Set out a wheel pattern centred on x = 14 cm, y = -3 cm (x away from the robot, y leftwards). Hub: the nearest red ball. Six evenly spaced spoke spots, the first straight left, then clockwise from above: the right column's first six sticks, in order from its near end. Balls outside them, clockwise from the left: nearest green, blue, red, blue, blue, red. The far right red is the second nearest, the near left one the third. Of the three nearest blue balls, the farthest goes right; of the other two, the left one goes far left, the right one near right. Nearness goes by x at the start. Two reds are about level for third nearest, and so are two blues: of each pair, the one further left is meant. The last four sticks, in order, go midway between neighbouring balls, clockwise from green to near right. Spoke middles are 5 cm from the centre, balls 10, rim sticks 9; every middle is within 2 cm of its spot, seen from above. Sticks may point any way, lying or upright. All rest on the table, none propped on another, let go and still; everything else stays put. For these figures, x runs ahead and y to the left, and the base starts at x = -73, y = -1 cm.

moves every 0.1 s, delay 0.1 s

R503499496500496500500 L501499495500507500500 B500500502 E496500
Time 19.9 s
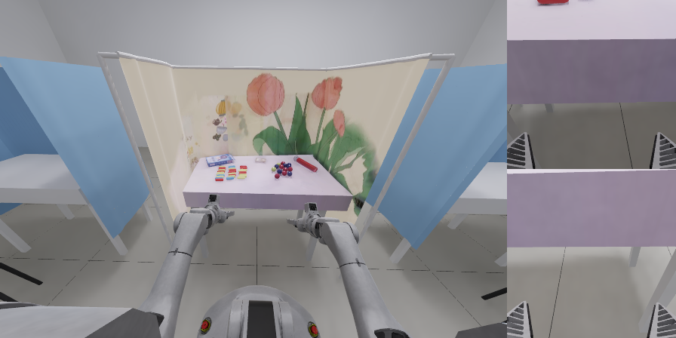C529 R565667405497569572600504500119e554602262 L460660412506565576600498494119e442602268 E500530

R506498491499493500500 L503498490499514500500
R510495486498491499500 L500497485497519501500
R511492485497489499500 L499495484496521502500
R512487484496488499500 L496490484495523503500
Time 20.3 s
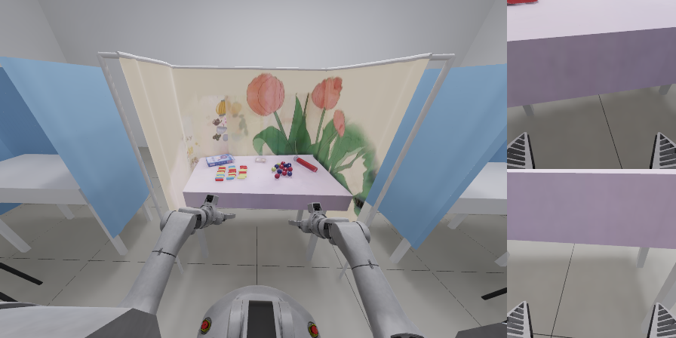C529 R567665401489570571599504511119e563603261 L462659408522567571596497473119e429598268 E500530

R514481483494488498500 L497485484494525504500
R516472484493487497500 L494480484492526507500
R515466485492486496500 L493476484491528509500
R515459485491485495500 L491468487491529511500
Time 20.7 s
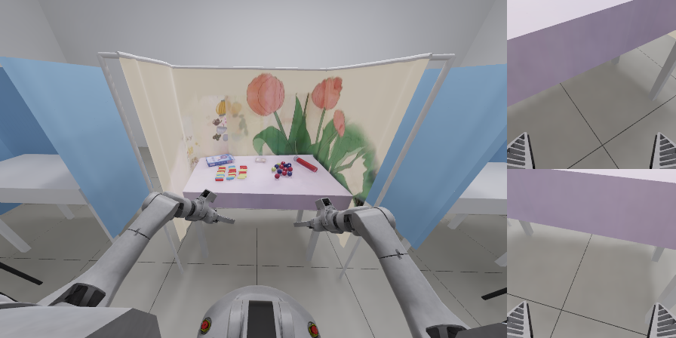C529 R571658395479575562596504527119e578602263 L465655400541574553582496443119e411587275 E500530

R517453486490484494500 L490461491491530513500
R519447489489484492500 L489454496493531516500
R530443492489486488500e585401548 L489447501495531517500
R531434491488484486500e568388552 L493445503497532518500
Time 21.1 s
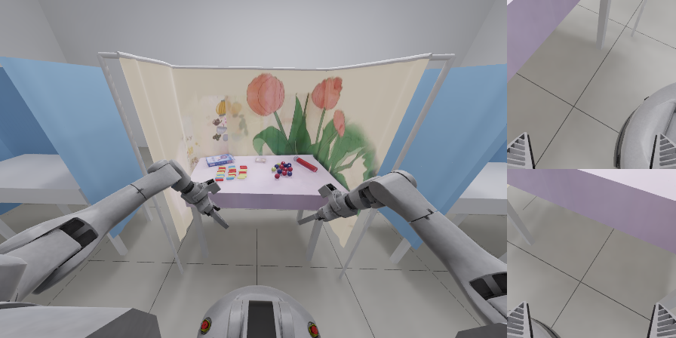C529 R570643387469584545587506549119e604588275 L465646389543588518547495412119e401561296 E500530

R540419496488484484500e549381553 L497444504499533519500e516405548
R537410501490483485500e529383549 L497440508502534519500e524397540
R531405501490481485500e512389545 L497437510504537521500e535394532
R528405504491480484500e501394540 L499437511507541521500e538404522
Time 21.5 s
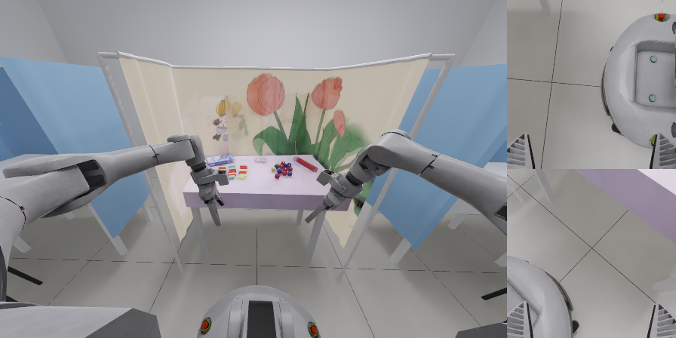C529 R573628380474594521573505568119e619555292 L464632384520598494500494400119e409528314 E500530

R522405506492478484500e492398536 L501437513510543519500e537416511
R516413508494477485500e487409529 L506446515511540514500e524440501
R512423511497477486500e484422522 L511460511509537510500
R504442516501479490500e485445514 L508479505506535507500
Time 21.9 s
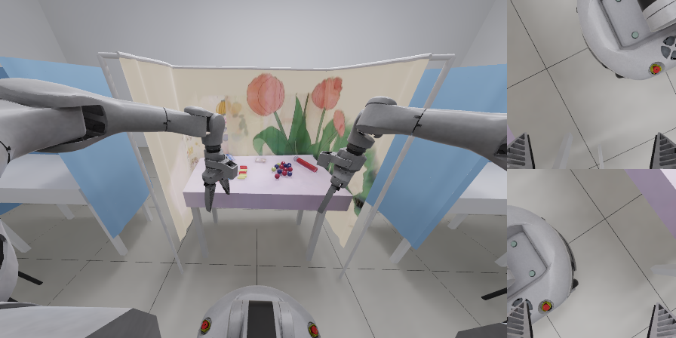C529 R579608378487599502554505584119e618530303 L464614386494600501448498414119e420502319 E500530

R494464517503482495500 L506490502504533505500
R493487509501483498500 L504496502503531502500e504485496
R493496507500484499500 L504498503501530500500e506485498
R494498507500486500500 L506492507501529500500
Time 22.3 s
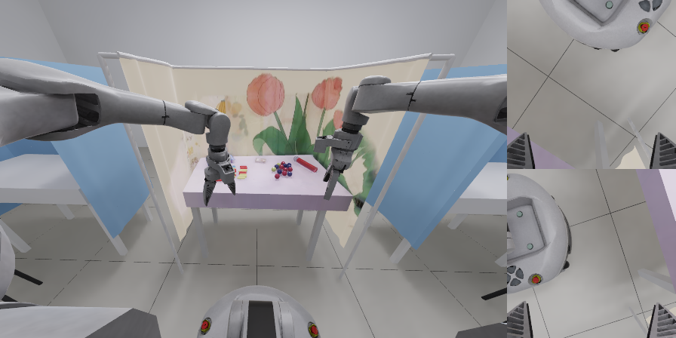C529 R578596383494600501531501595119e614516307 L466611387491599510415498447119e422497318 E500530

R492497507500486501500 L504496506501527500500
R493498506500487500500 L504499504500525500500
R493498506500488500500 L504501503499523500500e515494504
R493498505500489500500 L504502502499520500500e516493504
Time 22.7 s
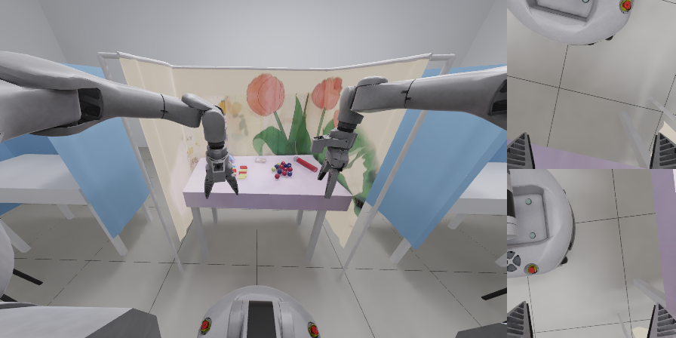C529 R576596386494600499512501599119e612513308 L468610390496599513402498482119e424495318 E500530

R494497505500491500500 L504496505501518500500
R495498502500495501500 L502497503500510500500
R498498501 L501500500499503500500
hold
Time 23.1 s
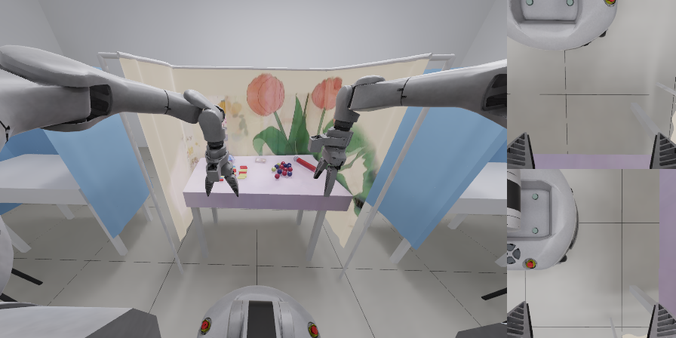C529 R574595387494600499502501600119e610511309 L469610391498599514400498501119e428494320 E500530

L501501498
L501500498
L502500499
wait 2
B505500500
B510500500
B515499500
B518499500
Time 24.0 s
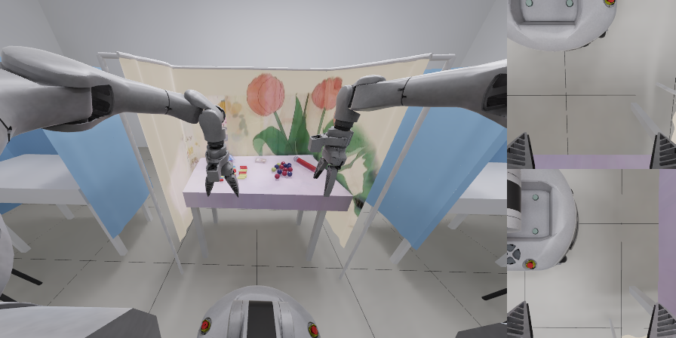C529 R574595388493600499502501600119e610511310 L469610392498599513400498502119e429494320 E500530

B520499500
B521498499
B521498499
B521498500
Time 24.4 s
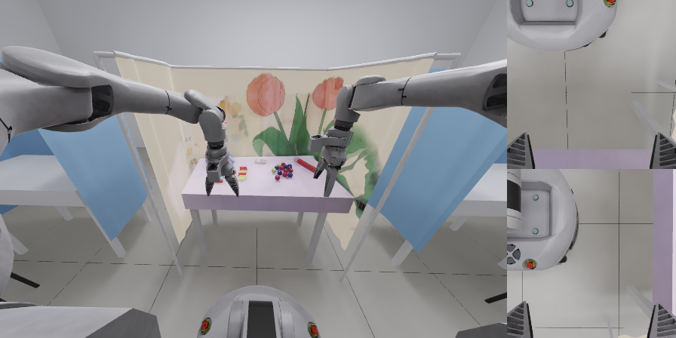C529 R571597386493600499503501600119e607513307 L466612391498599513400498503119e425496320 E500530

B521498500
B521498500
B521498500
B522497500
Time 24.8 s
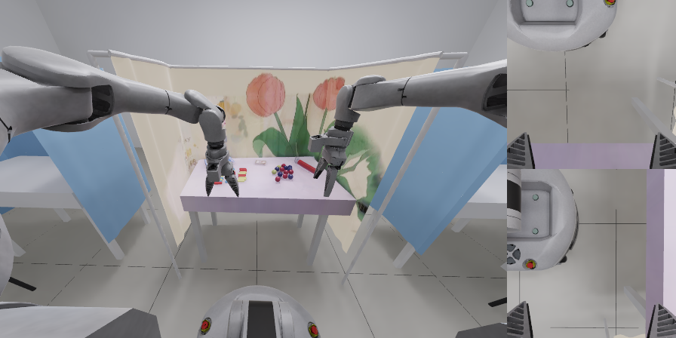C529 R571598390493600499501501600119e608513312 L466612393498599513400498501119e426497322 E500530

B522497499
B522497499
B521497500
B521497500
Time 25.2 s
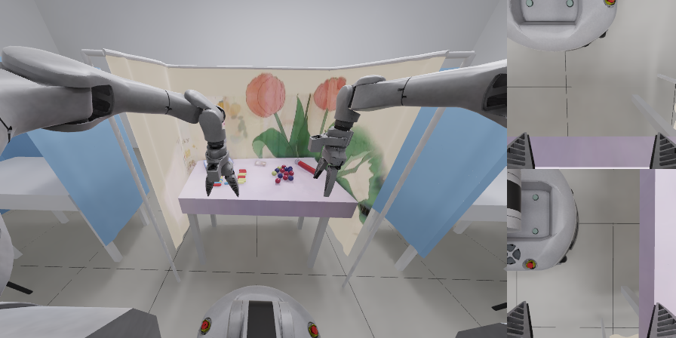C529 R569595387493600499502501600119e605511308 L465610391498599513400498502119e424494320 E500530

B521497500
B521498500
B521498500
B521498499
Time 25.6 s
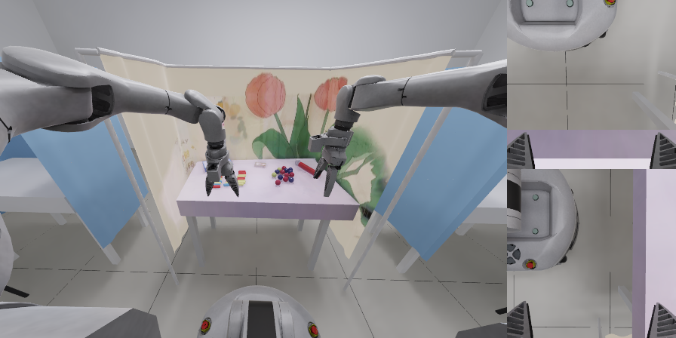C528 R573595387493600499503501600119e609511308 L468610391498599513400498502119e427495320 E500530

B521497499
B522497500
B522497500
B522497500
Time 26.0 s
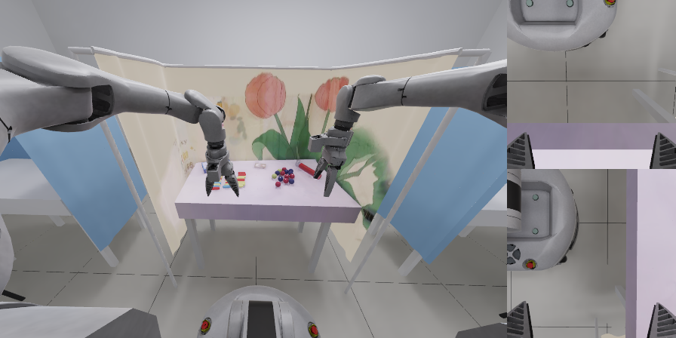C528 R572594388493600499502501600119e608510310 L467608392498599513400498502119e427493321 E500530

B522498499
B521498499
B521498499
B521497500
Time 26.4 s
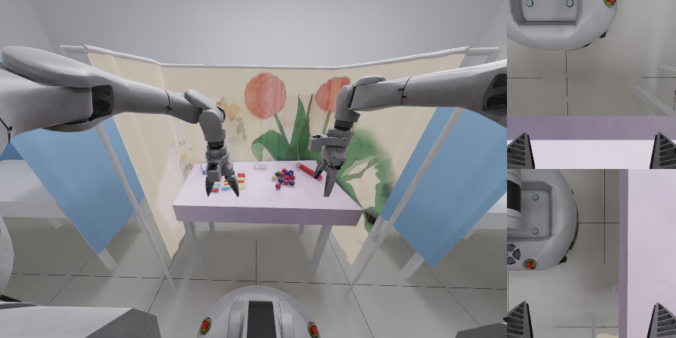C529 R575596387493600499503501600119e610512308 L470610392498599513400498503119e429495321 E500530

B521497500
B521497499
B521497499
B521497500
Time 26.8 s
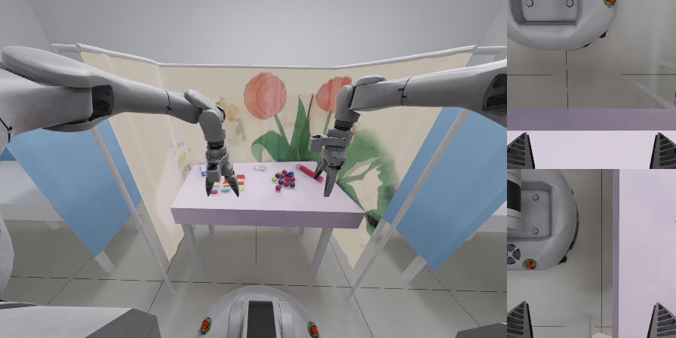C528 R572594390493600499502501600119e608510312 L467608394498599513400498502119e427493323 E500530

B521498500
B521498500
B521498499
B521497499
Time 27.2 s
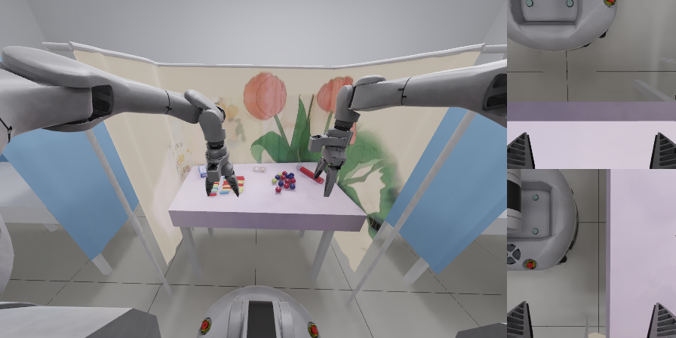C529 R574601386493600499501501600119e611517308 L470615389498599513400498501119e429500318 E500530

B522497499
B522497500
B522497500
B521498499
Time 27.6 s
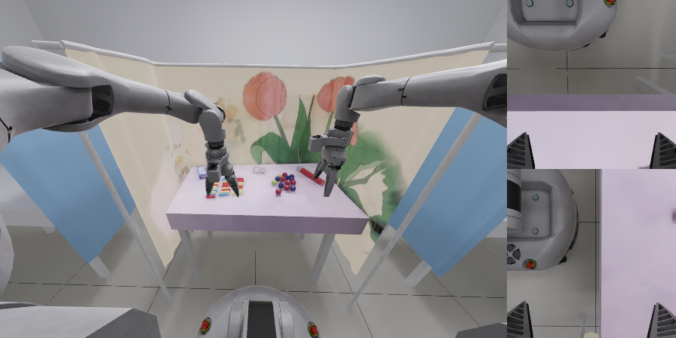C529 R571595387493600499501501600119e608510309 L466609390498599513400498501119e426494319 E500530

B521498499
B521498500
B521497500
B521497499
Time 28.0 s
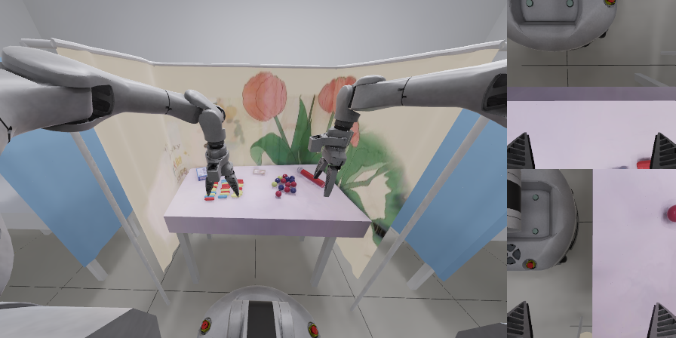C529 R572592387493600499502501600119e608508309 L467606392498599513400498502119e426491321 E500530

B521497499
B521497499
B521497500
B522497500
